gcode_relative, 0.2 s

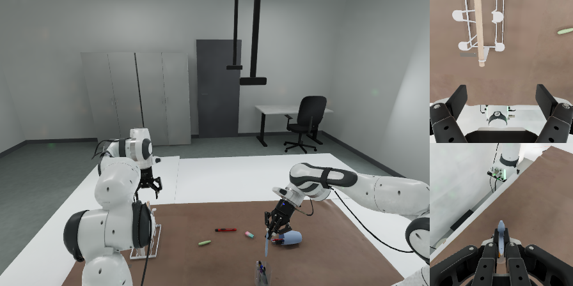R 311 -102 267, -43 61 -67, 80 60 3, 9. L 513 436 337, -15 -3 -99, 5 -100 3, 88. Camera -411 180 976, 93 -7 -36, -7 -100 0

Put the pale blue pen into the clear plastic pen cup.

T1 G91 G1 X-0.9 Y-0.3 Z-25.6 A0.0 B0.0 C0.0 S0.0
T2 G91 G1 X0.0 Y0.0 Z0.0 A0.0 B0.0 C0.0 S88.0
